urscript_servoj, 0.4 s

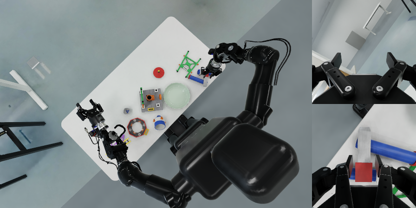R joints 80 -53 -42 72 10 38 -38, 254 -383 72, -18 20 -96, 75 66 0, 42. L joints -46 23 -35 -40 -11 -14 -20, 645 321 264, 99 -11 0, -6 -56 -83, 88. Camera 274 85 1173, 8 -6 -99, -69 -73 -1
servoj([1.4016, -0.9170, -0.7287, 1.2619, 0.1780, 0.6672, -0.6601]) # right
rq_move(132) # right
servoj([-0.8040, 0.4027, -0.6180, -0.6980, -0.1996, -0.2446, -0.3411]) # left
rq_move(0) # left

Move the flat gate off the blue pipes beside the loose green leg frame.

servoj([1.3649, -0.8554, -0.7888, 1.1967, 0.2125, 0.6980, -0.5837]) # right
rq_move(133) # right
